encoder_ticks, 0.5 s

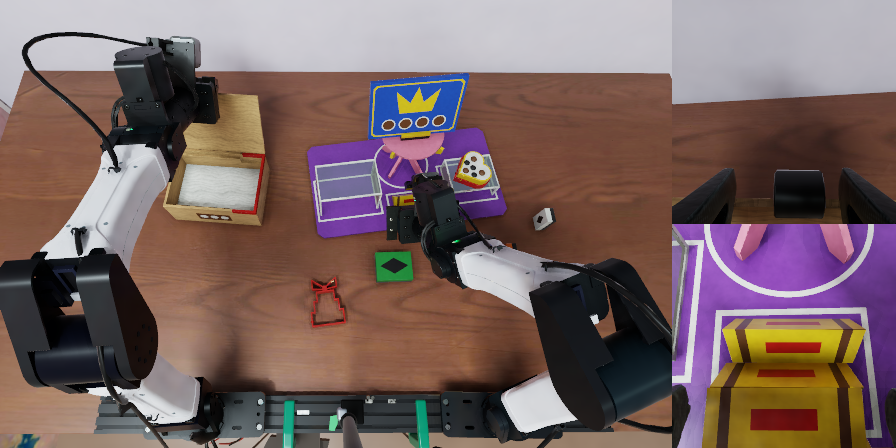R joints 22 101 41 10 9 13, 377 -130 39, 64 8 -77, 10 -99 -1, 93. L joints 3 105 78 -5 7 5, 541 269 223, 85 -6 -52, -8 -100 -1, 49. Camera 67 36 793, 35 -1 -94, 0 -100 1
2300,3203,2511,2158,2148,2192,93,2085,3242,2941,1996,2132,2101,49

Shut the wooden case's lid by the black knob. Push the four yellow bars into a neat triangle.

2300,3203,2511,2158,2144,2192,54,2084,3245,2942,1999,2133,2096,8
